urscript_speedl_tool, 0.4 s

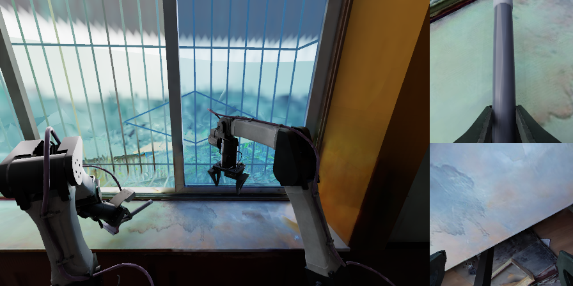R 55 364 578, -1 100 0, 84 1 -55, 89. L -342 503 570, 34 73 60, 86 2 -51, 17. Camera 552, 1 31 95, 100 -2 0

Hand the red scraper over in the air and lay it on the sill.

speedl(in_tool([0.000, -0.001, -0.001, 0.00, 0.00, 0.00]), a=5) # right
rq_move(0) # right
speedl(in_tool([-0.050, -0.126, -0.022, 0.01, 0.00, -0.01]), a=5) # left
rq_move(255) # left
